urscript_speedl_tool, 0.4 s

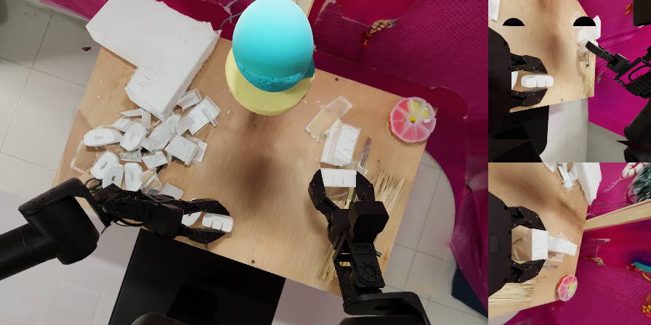R 205 684 -2, 2 71 71, 100 0 -2, 74. L -58 719 -116, 74 64 -19, -25 0 -97, 41. Camera 749, 0 100 4, 100 0 0

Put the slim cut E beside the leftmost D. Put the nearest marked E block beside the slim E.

speedl(in_tool([0.000, 0.000, 0.000, 0.00, 0.00, 0.00]), a=5) # right
rq_move(109) # right
speedl(in_tool([0.055, 0.001, -0.119, 0.00, 0.00, 0.00]), a=5) # left
rq_move(154) # left
